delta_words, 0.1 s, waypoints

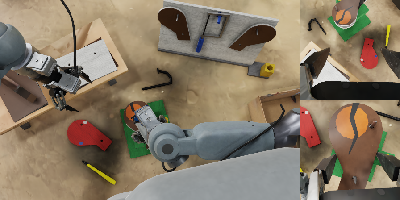R -15 1045 156, -19 94 28, 83 0 56, 75. L -197 909 223, 46 87 -20, -39 0 -92, 92. Camera 1191, 0 97 23, 100 0 0

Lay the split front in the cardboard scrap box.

R left 1 up 42 away 1 tipaway 0 close 41 L right 0 tipaway 0 open 1
